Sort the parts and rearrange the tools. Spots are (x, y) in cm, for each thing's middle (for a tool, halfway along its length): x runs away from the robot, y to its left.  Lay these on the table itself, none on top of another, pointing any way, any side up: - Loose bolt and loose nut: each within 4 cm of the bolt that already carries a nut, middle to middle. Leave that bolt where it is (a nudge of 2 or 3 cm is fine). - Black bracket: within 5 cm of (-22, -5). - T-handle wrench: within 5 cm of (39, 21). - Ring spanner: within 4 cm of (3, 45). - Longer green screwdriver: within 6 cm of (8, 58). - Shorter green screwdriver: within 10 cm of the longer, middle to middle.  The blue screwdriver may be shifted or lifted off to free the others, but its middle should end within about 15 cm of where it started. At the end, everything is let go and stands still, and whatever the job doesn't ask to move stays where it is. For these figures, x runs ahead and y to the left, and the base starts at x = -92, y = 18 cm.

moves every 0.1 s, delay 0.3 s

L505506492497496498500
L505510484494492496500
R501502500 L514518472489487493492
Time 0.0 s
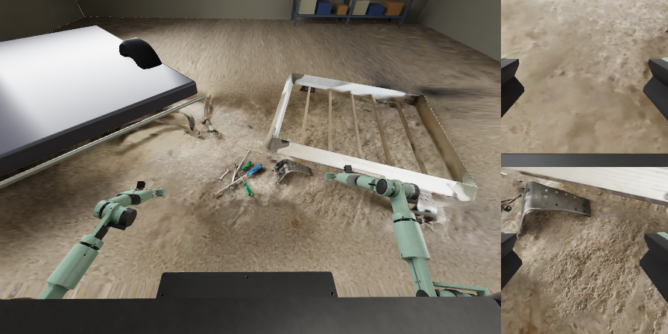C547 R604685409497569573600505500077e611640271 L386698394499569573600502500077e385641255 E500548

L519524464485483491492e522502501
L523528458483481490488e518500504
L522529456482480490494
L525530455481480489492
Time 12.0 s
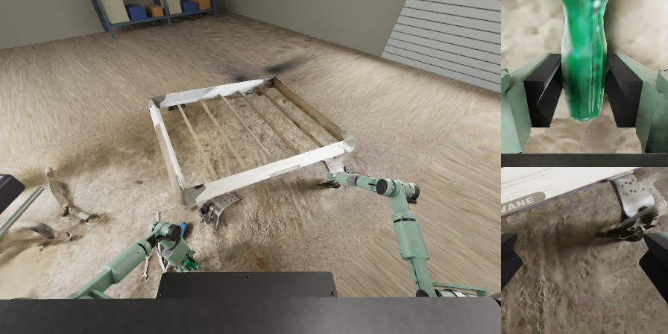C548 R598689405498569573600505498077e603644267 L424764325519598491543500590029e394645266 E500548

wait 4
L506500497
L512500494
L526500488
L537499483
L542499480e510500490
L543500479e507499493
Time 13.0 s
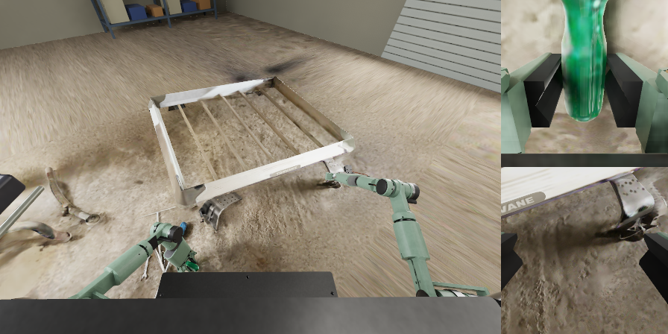C548 R598689405498569573600505498077e603644267 L427764324518598492543500590029e395645264 E500548

L534498483
L526495487
L514482493
L505469497e484502493
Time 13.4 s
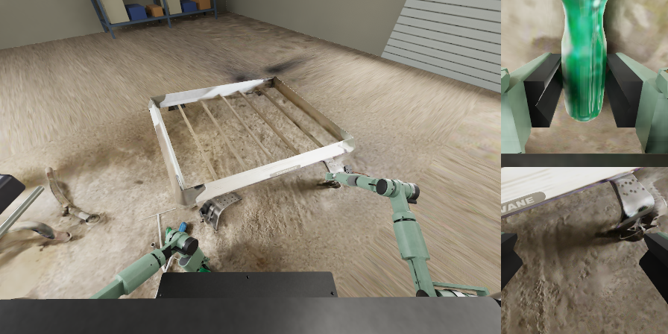C548 R598689405498569573600505498077e603644267 L443763316518598492543500591029e400645260 E500548

L500470499e477502498
L498476498
L498488499
L500497500
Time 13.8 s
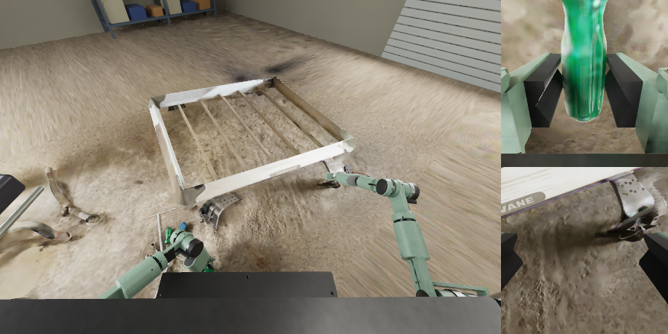C548 R598689405498569573600505498077e603644267 L449754314519598492543499590029e400645257 E500548

hold
hold
L489500499500502500490
L477500498500504500490
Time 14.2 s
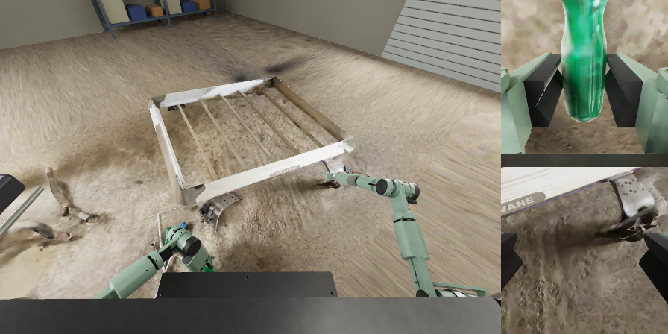C548 R598689405498569573600505498077e603644267 L449749314519598492543499590029e396645256 E500548

L461501496500506500490
L450501495500508500490e453499501
L441501491499509501490e446496499
L438501488500511501490
L439500485500511501490
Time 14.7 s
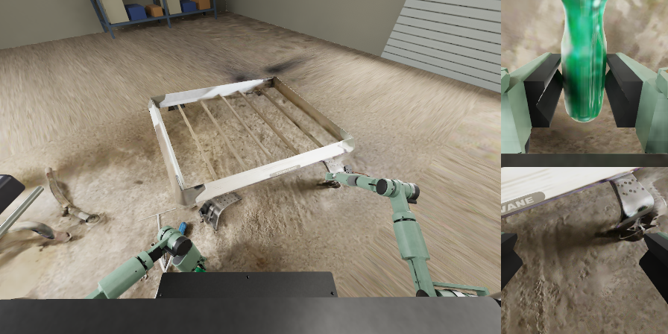C548 R598689405498569573600505498077e603644267 L437750313518598491550499587029e388645255 E500548

L439501482499511500490
L440501480500511500490
L440500478500511501490
L442500476499511501490
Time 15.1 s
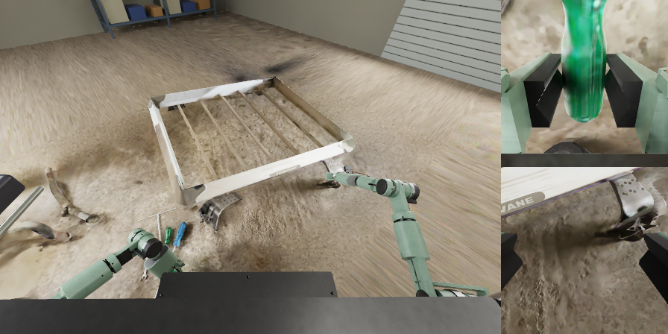C548 R598689405498569573600505498077e603644267 L412750308516598488564500577029e367643252 E500548

L443500475500511500490
L443500473500511500490
L443501471499511501490e472483478
L444500472500511501490e474483479
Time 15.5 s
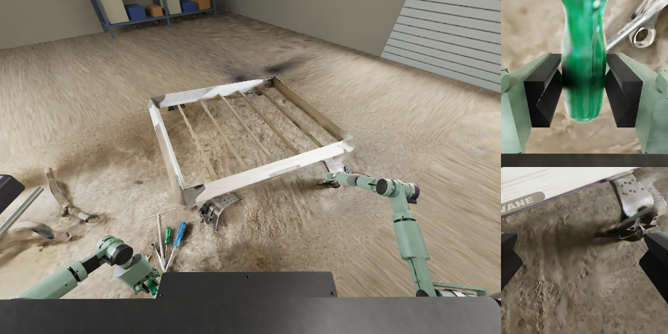C548 R598689405498569573600505498077e603644267 L388750299513598485576500565029e351637245 E500548

L445500472500510500490
L449501475500509500490
L456502479500508501490
L470510485499506501490
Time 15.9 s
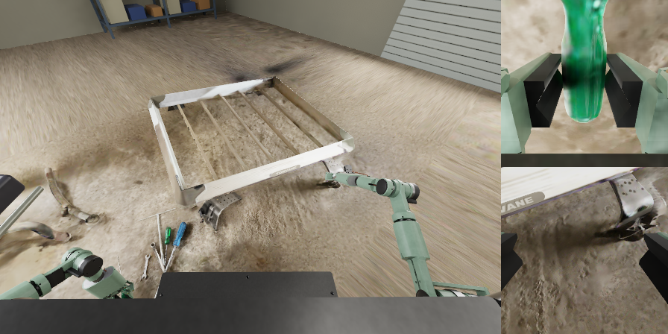C548 R598689405498569573600505498077e603644267 L364750287510598483586500550029e338630237 E500548

L480516490499503500490
L492523497
L498528500
L502523501
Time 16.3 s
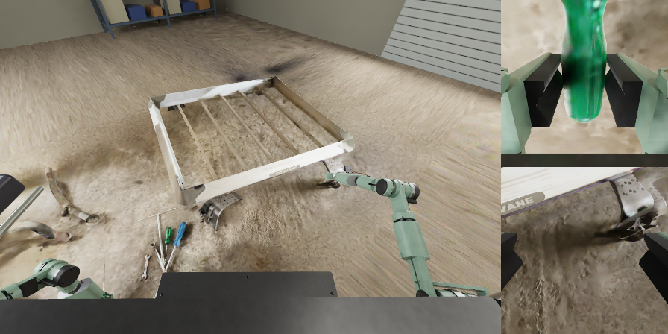C548 R598689405498569573600505498077e603644267 L347753279508598481591501541029e331625234 E500548

L502515501
L501507501501500500514
L501502501501500500514
L500500500500500500512
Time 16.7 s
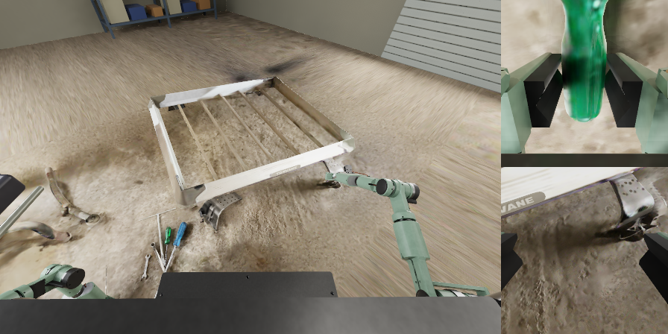C548 R598689405498569573600505498077e603644267 L346762279508598481591501541029e334628237 E500548

L500500500500500500505
hold
hold
hold
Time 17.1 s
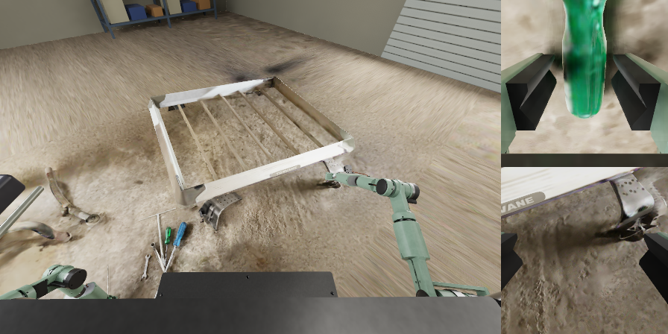C548 R598689405498569573600505498077e603644267 L346764279508598482591500541040e335628238 E500548

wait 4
L499489501
L499478502
L501468507500501500500
L504460514
L514467527504505501500
L523475539507509501500
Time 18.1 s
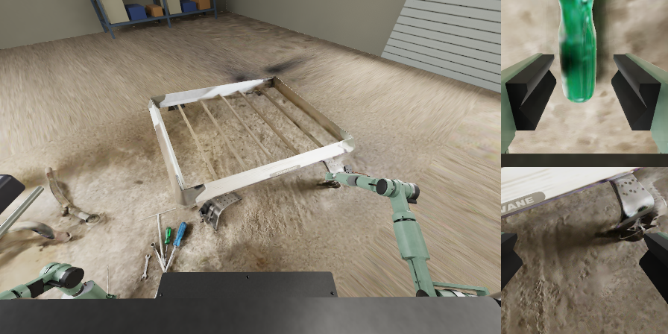C548 R598689405498569573600505498077e603644267 L348757280509598482591499541040e333626236 E500548

L529480545507509501500
L531482549507509501500
L533482550508509501500
L532482550508509501500e516514523
